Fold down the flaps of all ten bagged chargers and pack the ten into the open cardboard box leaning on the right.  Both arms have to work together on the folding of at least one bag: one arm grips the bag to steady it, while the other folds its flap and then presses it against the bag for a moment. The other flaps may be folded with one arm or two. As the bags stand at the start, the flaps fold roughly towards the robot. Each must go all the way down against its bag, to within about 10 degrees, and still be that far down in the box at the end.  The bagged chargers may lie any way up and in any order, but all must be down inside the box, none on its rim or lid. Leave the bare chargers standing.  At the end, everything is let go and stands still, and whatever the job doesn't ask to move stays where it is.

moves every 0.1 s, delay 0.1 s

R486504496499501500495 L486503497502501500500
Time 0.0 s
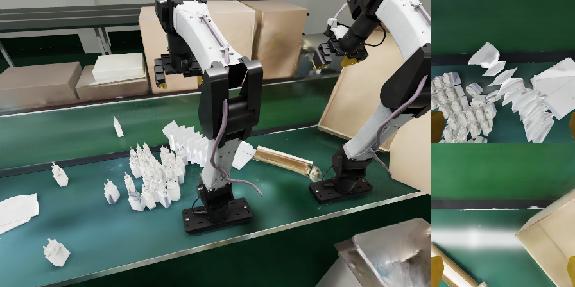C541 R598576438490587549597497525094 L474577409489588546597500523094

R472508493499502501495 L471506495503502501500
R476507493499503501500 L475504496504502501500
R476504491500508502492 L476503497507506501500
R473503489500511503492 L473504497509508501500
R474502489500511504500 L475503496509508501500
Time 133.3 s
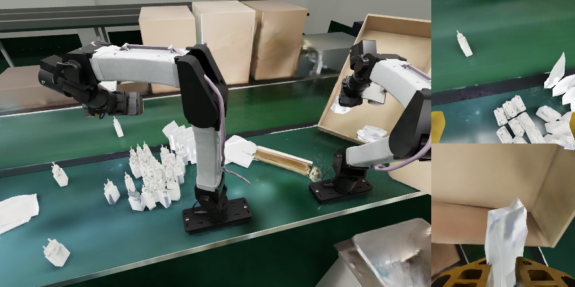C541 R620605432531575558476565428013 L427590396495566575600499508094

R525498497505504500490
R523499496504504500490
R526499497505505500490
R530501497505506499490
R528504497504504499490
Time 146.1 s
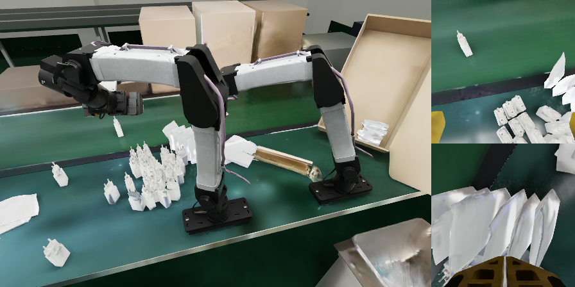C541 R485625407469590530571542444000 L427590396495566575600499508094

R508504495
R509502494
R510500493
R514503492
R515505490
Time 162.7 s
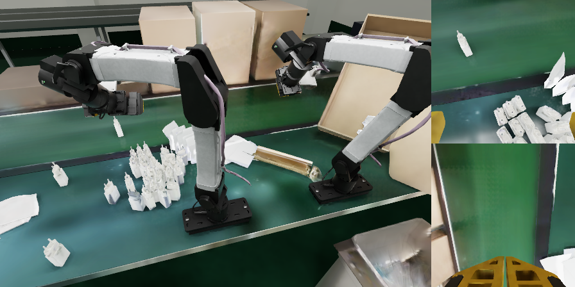C541 R561601441499581559518558420000 L427590396495566575600499508094

R462499499497489499500
R462500496498489499500
R459499495498488499500
R452500493497486499500
R462501495497488499500
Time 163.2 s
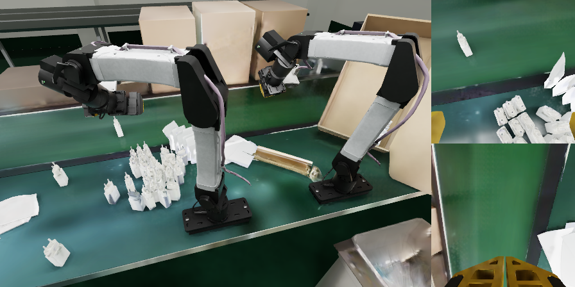C541 R543602439489583554532555422000 L427590396495566575600499508094

R462501492497488499500
R459501489497487499500
R452502486497485499500
R462503489497488498500
R463504487497488498500
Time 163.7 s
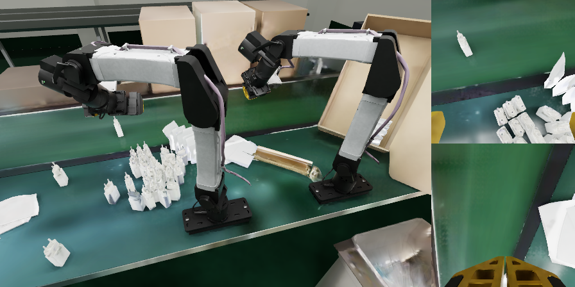C541 R528603436481586548544551426000 L427590396495566575600499508094

R461503485497488498500
R457504482497486499500
R455506479497485499500
R456506478497485499500
R463505481497488499500
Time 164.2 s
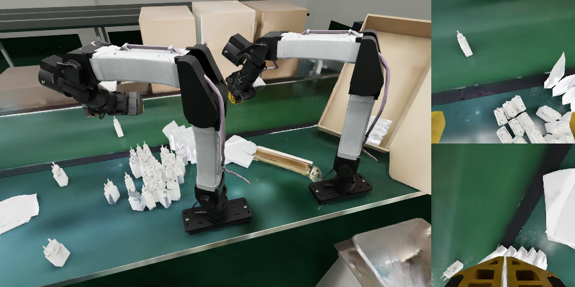C541 R514604429474588541556548432000 L427590396495566575600499508094

R463506480497489498500
R462506479497489498500
R459507477498489499500
R461508476498491499500
R465507478498493499500
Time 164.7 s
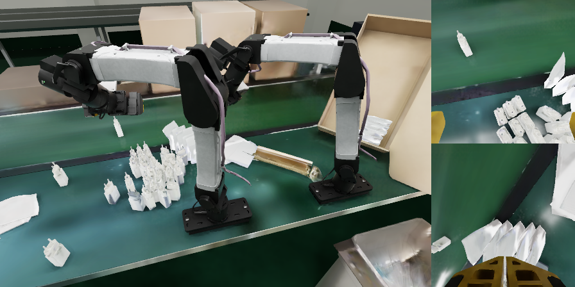C541 R500606422469589533565545440000 L427590396495566575600499508094

R467506480499495499500
R470506482
R472507483
R475507485
R477507487
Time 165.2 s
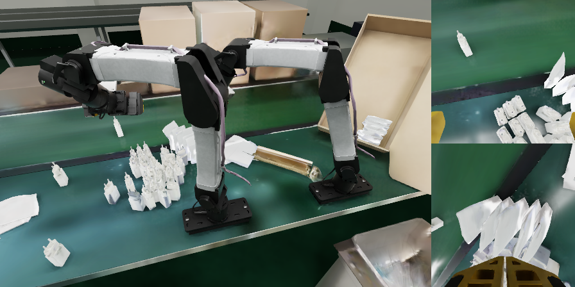C541 R489608414467590529570544444000 L427590396495566575600499508094

R479506490
R480506491501502499500
R485505495502503498500
R486505495502503498500
R486505495502503499500
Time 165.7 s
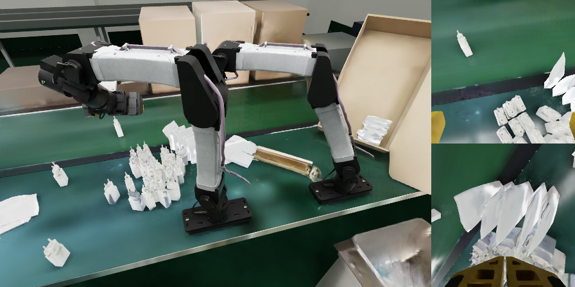C541 R483608410467590528570544444000 L427590396495566575600499508094

R486506495502502499500
R490507496502502498500
R491507497502502498500
R490506497502502498500
R488506496502502498500
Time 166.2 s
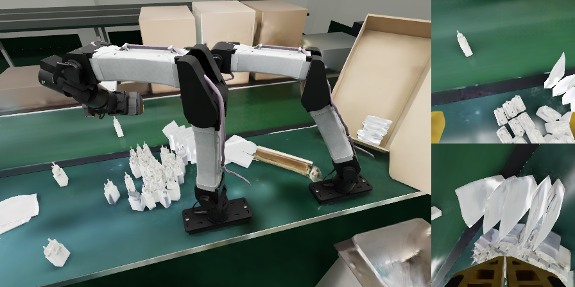C541 R480609409467590528570544443000 L427590396495566575600499508094

R487506496502502499500
R490507497502502499500
R494507498502502498500
R495506499502502498500
R495506499502502498500
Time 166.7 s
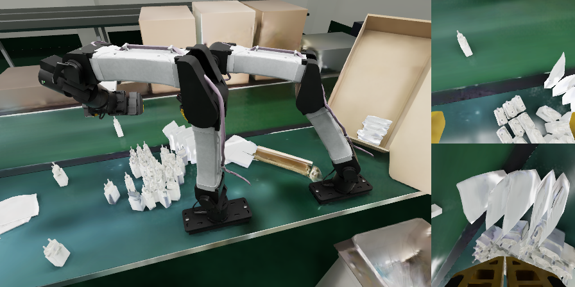C541 R477609408466590528570544443000 L427590396495566575600499508094

R496506499502502498500
R496507499502502498500
R497506499
R498503500
hold
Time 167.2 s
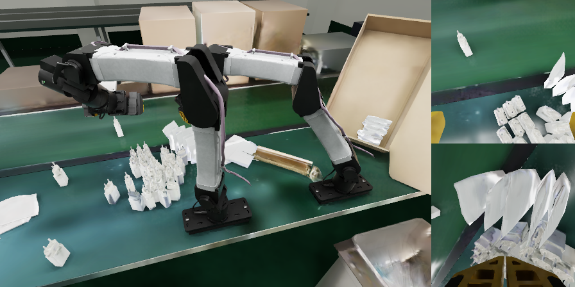C541 R476610407468590529570543443000 L427590396495566575600499508094

hold
hold
hold
hold
R507513495500498500522
R515526491500498500522
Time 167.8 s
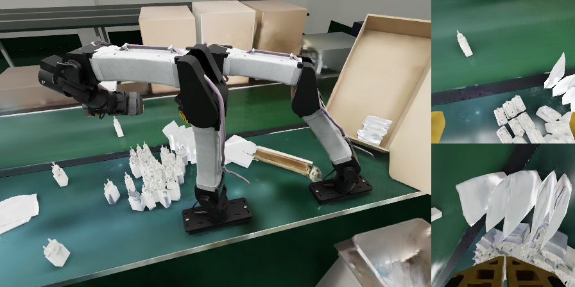C541 R475610408468590531569544443003 L427590396495566575600499508094

R526533487500497498514
R523520489499498499500
R515507493
R508505496499499502500
R507509497498499500500
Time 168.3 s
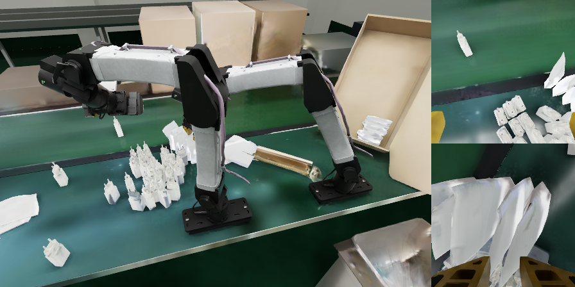C541 R480626405471591530571541443021 L427590396495566575600499508094

R507508497
R506510496497499499500
R507510496497499499500
R506508496
R507508496497499500500
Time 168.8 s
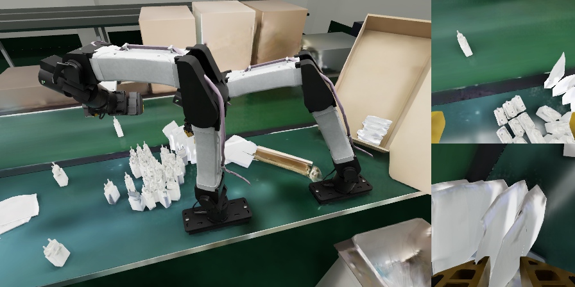C541 R481630405472591529571541443021 L427590396495566575600499508094

R506505496
R505502496
R505500496
R503499498498499500491
R502498499498499500491
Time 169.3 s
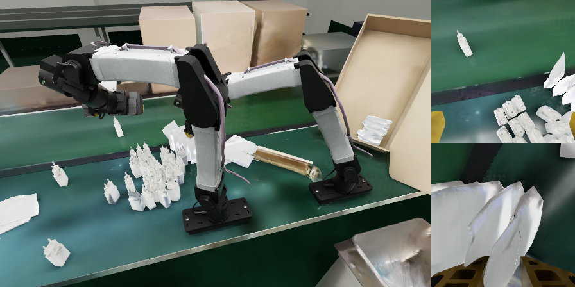C541 R482631404472592529572540443019 L427590396495566575600499508094

R501497499498499501483
R501497499498499501487
R501497500
R501497500
R501497500
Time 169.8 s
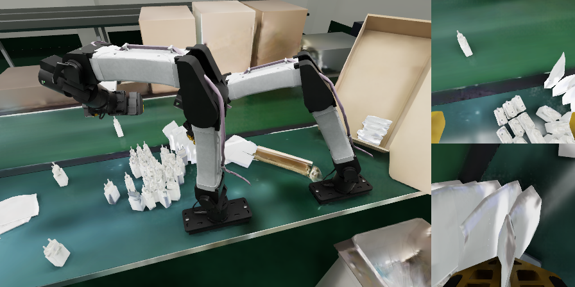C541 R482632404472592528572539443001 L427590396495566575600499508094

R501497499
R501493498
R501489498
R504486497
R504484497
R506485497
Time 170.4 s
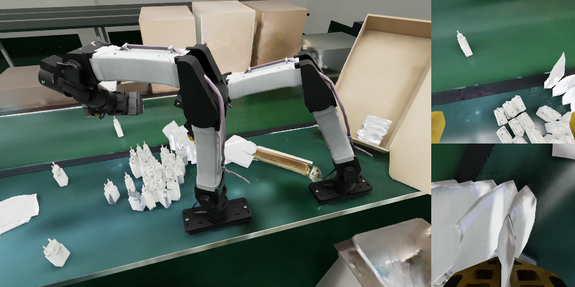C541 R483631403473593526573537443001 L427590396495566575600499508094

R509487498
R511493499
R508498500
R505500501
R503499502
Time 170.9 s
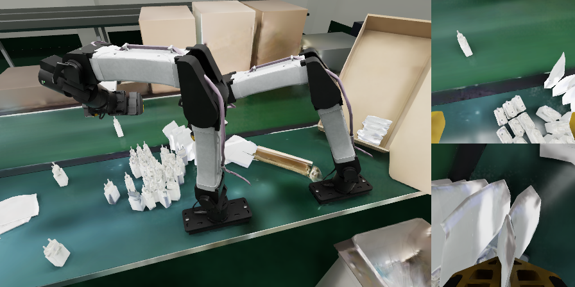C541 R485631402472593525573537443001 L427590396495566575600499508094

R503497503
R503497502
R503497502502501500517
R503497502502500500517
R502497503502501500511
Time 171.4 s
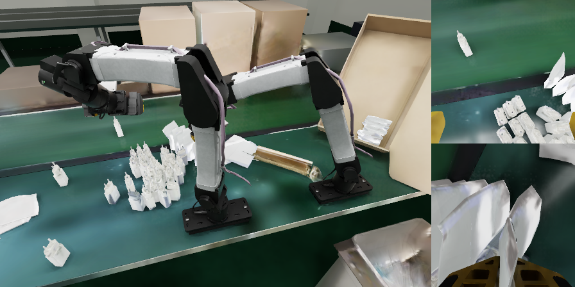C541 R486632402472593525573538443011 L427590396495566575600499508094

R502496503
R501495503
R501496503
R503487501
R506480498502500501500
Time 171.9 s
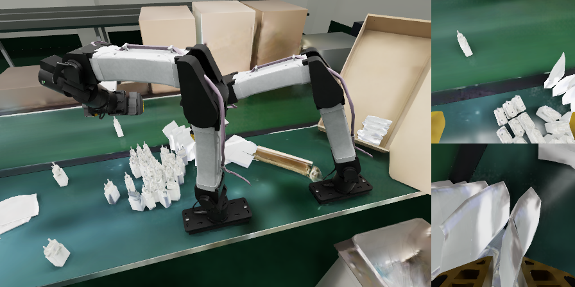C541 R486631402472592526572538443016 L427590396495566575600499508094

R503470498
R498462499502500503500
R486459504503500504492
R477456508503500506492
R472462510503500506488
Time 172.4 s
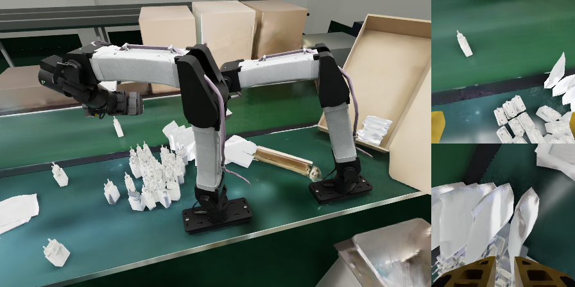C541 R488618403471592528572540443010 L427590396495566575600499508094

R473478512502500502492
R481501509
R487513505500499497500
R493515503500499497500
R494512502500499497500
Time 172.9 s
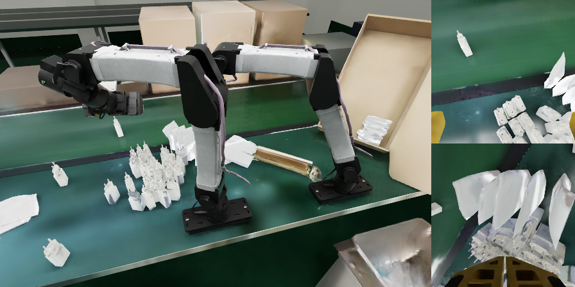C541 R481607404466589530569546444000 L427590396495566575600499508094

R494512502
R494512502
R496511502
R497507501
R498502501
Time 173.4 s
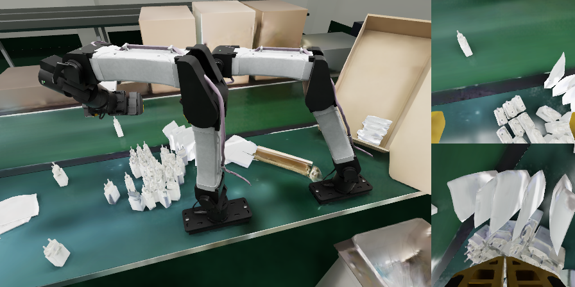C541 R480610405467590530571544445000 L427590396495566575600499508094

hold
hold
hold
hold
R505514499500499500500
R510527498500498500500
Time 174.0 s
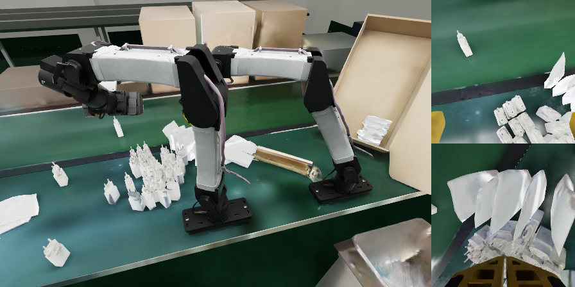C541 R479610405467589530571545445000 L427590396495566575600499508094

R517534495
R518523493
R512507494
R509500495500499504500
R508500495500499503500
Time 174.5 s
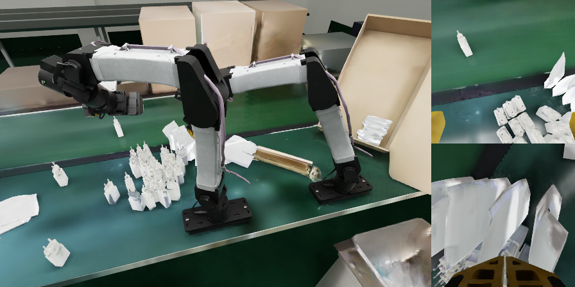C541 R482626404470591529573542446000 L427590396495566575600499508094

R508501495
R509500493
R510498492
R513498490
R514497489
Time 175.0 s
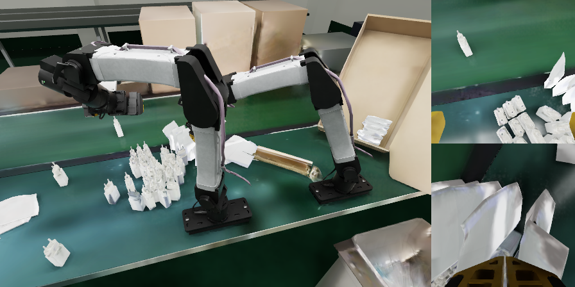C541 R484631404470591529573542446000 L427590396495566575600499508094

R514495490500500503500
R513496489
R510498489
R509499490
R507500493499501501514
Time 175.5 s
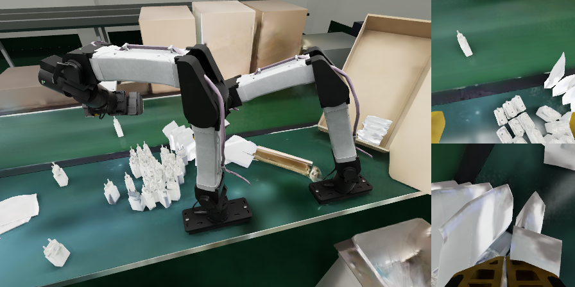C541 R487632403468590529572543447000 L427590396495566575600499508094

R505500495499501501507
R504501496499501500511
R503502497499500500506
R501503498499500500516
R500505499498501499512
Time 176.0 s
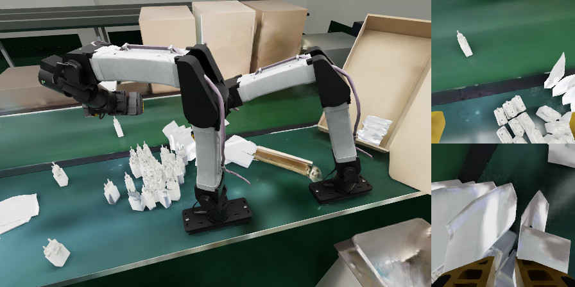C541 R486631403466589530572545447016 L427590396495566575600499508094

R501507498498500499514
R501510496498500499509
R502514495
R503518495498500498500
R504521495497500497500
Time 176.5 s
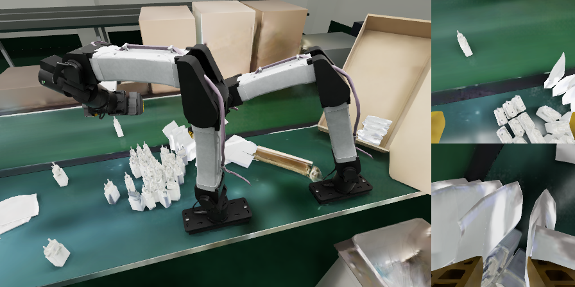C541 R485630403465588531571547447032 L427590396495566575600499508094

R506524494497500496500
R508526493496499494494
R510527491494499493494
R512527489492499490488
R514526487491499489491
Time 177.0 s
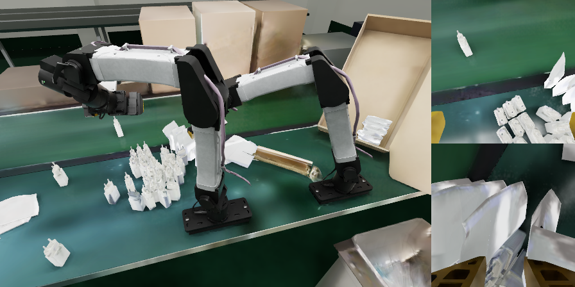C541 R484630404464588532570548447027 L427590396495566575600499508094

R510524487491499491495
R508523488492499493500
R507522489493500495500
R507522490494500495500
R508522490494500495500
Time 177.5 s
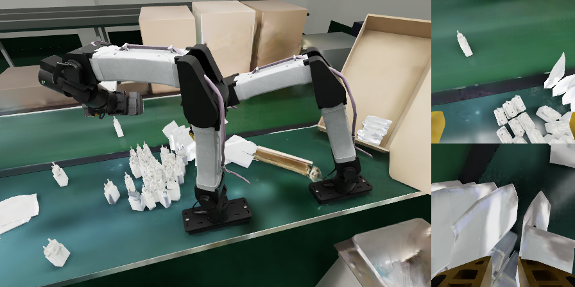C541 R485631403469590530573543446018 L427590396495566575600499508094

R507522490494500495500
R507522490494500495500
R508522490494499495500
R508522491494499495500
R504511495497499497500
R500499500500500500500
R500495500
R500491499
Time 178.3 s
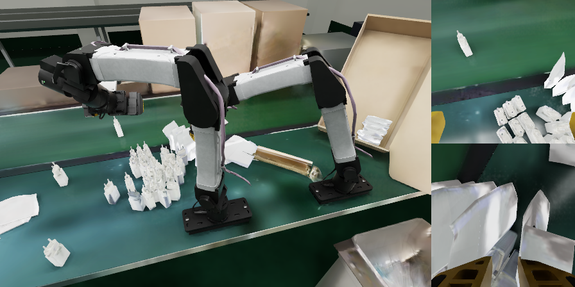C541 R485631403469590529572542446018 L427590396495566575600499508094

R501488494498499500516
R502485490497497500516
R500486491497498501508
R497486494498498503500
R494486497500499505500
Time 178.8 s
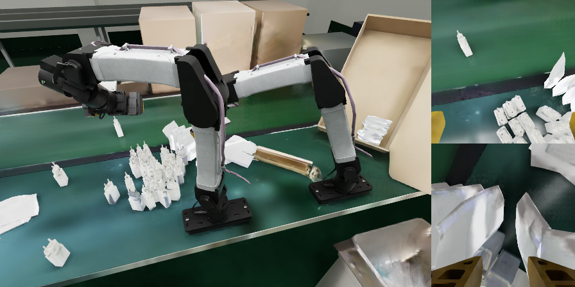C541 R488630402474593526575536445033 L427590396495566575600499508094

R495487497500499504500
R495487498500499504500
R495487498500499504500
R496488498500499504500
R497489499500499503500
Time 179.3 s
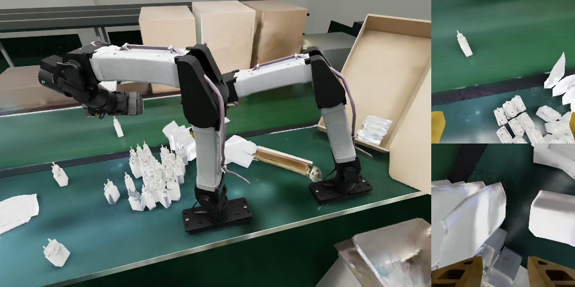C541 R488630401473593526575537445033 L427590396495566575600499508094

R498490499500499503500
R498490499501500503500
R499491500
R499492500
R500496500
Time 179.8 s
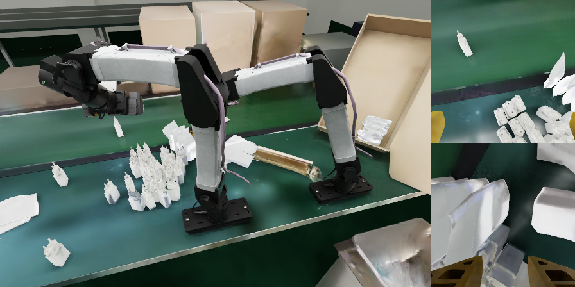C541 R487628401471592525574538445033 L427590396495566575600499508094

hold
hold
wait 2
R503499498500500499505
R506496496500500499505
R509495495502497499507
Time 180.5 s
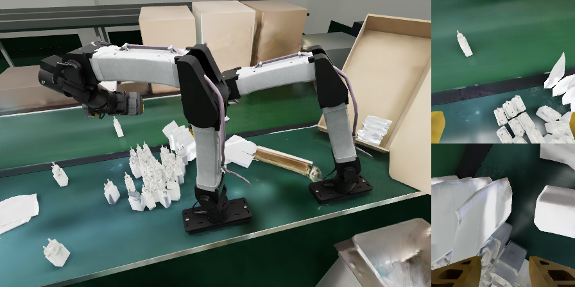C541 R487627401470592526574539445036 L427590396495566575600499508094

R512496494504495498505
R514501493507489495506
R515507494509485493505
R516509495512482491507
R517509495514480490505
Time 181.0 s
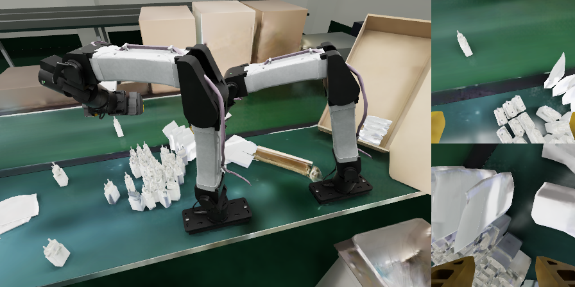C541 R489622398467590528579543456046 L427590396495566575600499508094

R516508496515478491506
R516509496515477490505
R517510497515478490507
R516511496516477490505
R517512496516477489507
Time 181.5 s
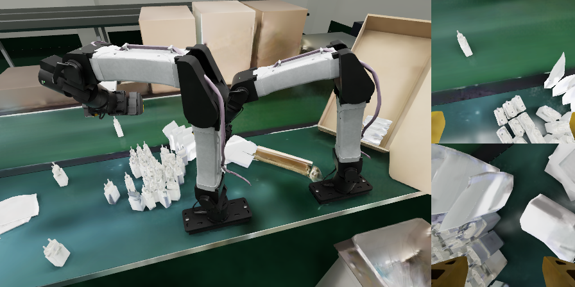C541 R493622396463587533589543486057 L427590396495566575600499508094

R517512496516477489505
R517512497516477489506
R517512497516477489500
R517513497516478489507
R516513496516478489505
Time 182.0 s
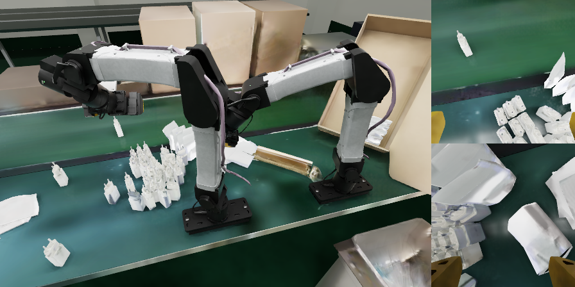C541 R497623394459583537591537519067 L427590396495566575600499508094

R516514496516477489507
R516514496516477489505
R517514497516477489507
R517515496516477489505
R517515496516477489500
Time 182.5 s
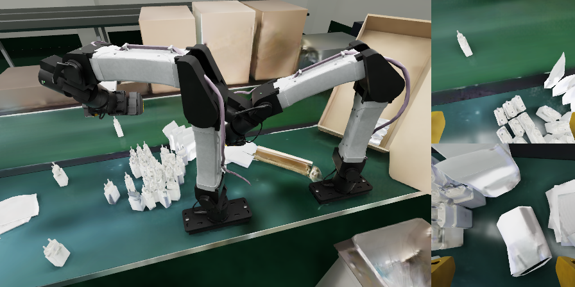C541 R501624392453579540583525549077 L427590396495566575600499508094

R517516496516477489500
R516516496515478489500
R516516496515479489500
R513515497511484490500
R513515497509488491500
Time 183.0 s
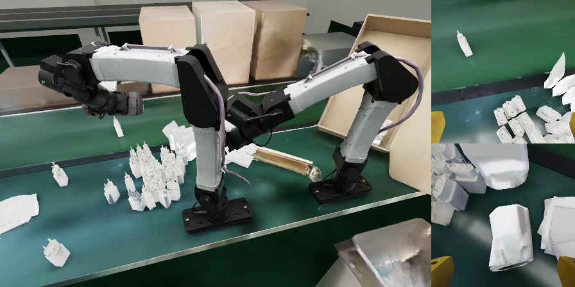C541 R505625390447575540568509573078 L427590396495566575600499508094

R512515497507491493500
R513516496506492494500
R514516496505493494500
R512515498504495494500
R509513499503497495500
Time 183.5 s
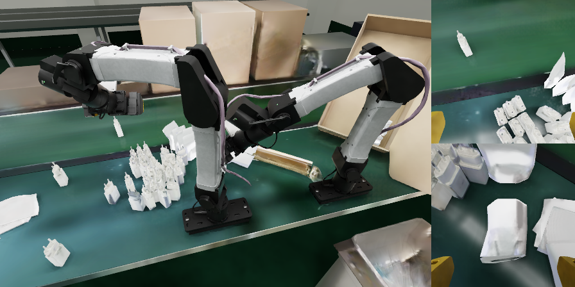C541 R507626389445574539560502580078 L427590396495566575600499508094

R507512500502499496500
R507512500501499496500
R507513500501500496500
R507513500501500496500
R506510500501500496500
